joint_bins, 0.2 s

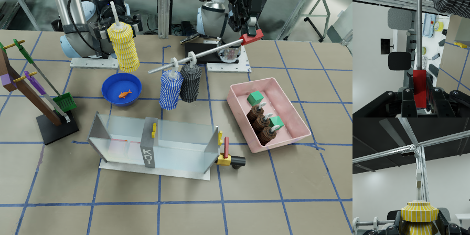R joints 104 -81 130 -250 -86 3, 486 -95 500, 89 29 35, 32 -95 -3, 52. L joints -103 -66 -127 -7 108 -281, 459 214 494, 94 10 -34, -33 -11 -94, 20. Camera 874 6 796, -50 7 -87, 2 100 7

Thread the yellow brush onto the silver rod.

129 153 115 117 127 127 36 128 128 128 128 128 128 1
